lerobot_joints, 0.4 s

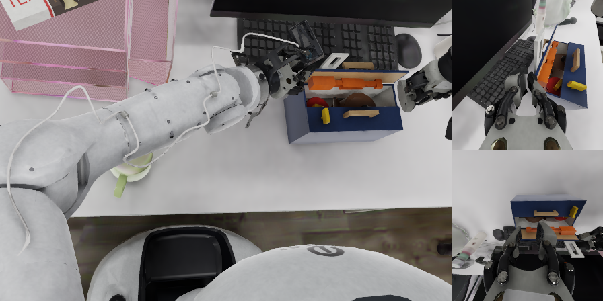R joints -121 63 96 -95 -120 -8 -55, 389 -341 216, -14 -1 -99, -5 100 0, 30. L joints 27 -77 -1 -71 33 -2 4, 478 -168 149, 42 -87 -27, -90 -43 0, 0. Camera 151 189 851, 20 -24 -95, -4 -97 24
{"right_j1.pos": -121.0, "right_j2.pos": 62.7, "right_j3.pos": 96.1, "right_j4.pos": -95.4, "right_j5.pos": -120.1, "right_j6.pos": -8.3, "right_j7.pos": -55.5, "right_grip.pos": 25, "left_j1.pos": 27.1, "left_j2.pos": -76.9, "left_j3.pos": -0.5, "left_j4.pos": -71.2, "left_j5.pos": 32.5, "left_j6.pos": -1.7, "left_j7.pos": 3.8, "left_grip.pos": 0}

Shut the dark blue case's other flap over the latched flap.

{"right_j1.pos": -121.0, "right_j2.pos": 62.7, "right_j3.pos": 96.1, "right_j4.pos": -95.4, "right_j5.pos": -120.1, "right_j6.pos": -8.3, "right_j7.pos": -55.5, "right_grip.pos": 25, "left_j1.pos": 30.1, "left_j2.pos": -74.1, "left_j3.pos": -2.2, "left_j4.pos": -80.1, "left_j5.pos": 35.5, "left_j6.pos": 2.4, "left_j7.pos": 0.8, "left_grip.pos": 0}
